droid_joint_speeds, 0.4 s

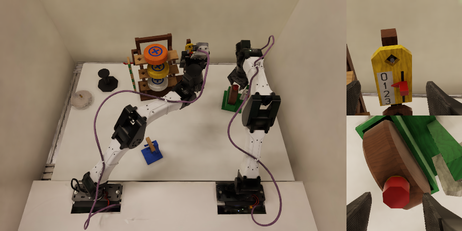R joints -1 131 130 -70 16 42, 493 -337 142, 29 -27 -92, -70 -71 -1, 45. L joints -49 140 125 31 -51 15, 531 -94 315, 98 5 17, 6 -100 -5, 60. Camera -166 -8 964, 50 -1 -86, 0 -100 1

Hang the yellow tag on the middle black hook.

[0.00, 0.00, 0.00, 0.00, 0.00, 0.00, 0.46, 0.03, 0.16, 0.25, -0.03, 0.00, -0.02, 0.27]
